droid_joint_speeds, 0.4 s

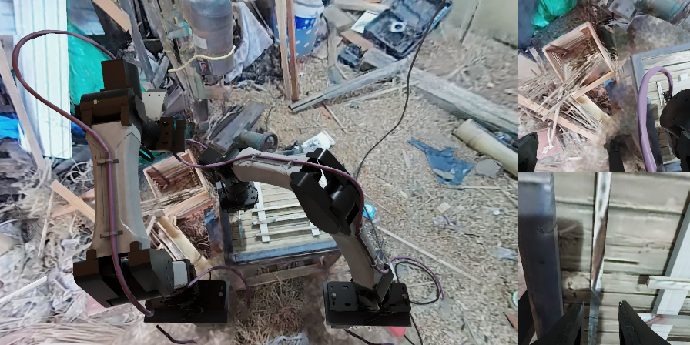R joints 55 125 93 -59 0 39, 235 105 50, -1 0 -100, 26 -96 0, 22. L joints 12 75 91 -79 6 11, 279 271 315, 46 -1 -89, -1 -100 0, 90. Camera -152 38 869, 53 1 -85, 1 -100 -1

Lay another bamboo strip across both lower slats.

[0.00, 0.02, 0.01, 0.00, 0.00, 0.06, 0.75, 0.00, 0.00, 0.00, 0.00, 0.00, 0.00, 0.00]
